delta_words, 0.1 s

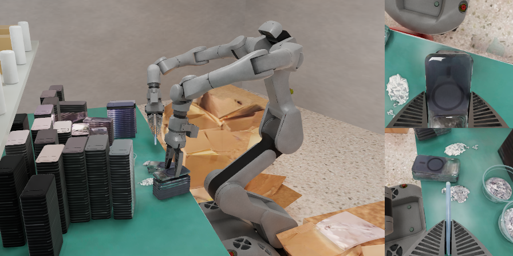R -191 739 1928, 4 87 -50, -100 0 -8, 7. L -86 751 1532, -15 99 -9, 54 0 -84, 72. Camera 855, 0 34 94, 100 0 0

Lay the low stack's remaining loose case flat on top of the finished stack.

R right 0 tipaway 0 close 7 L down 4 near 4 tipaway 0 close 11
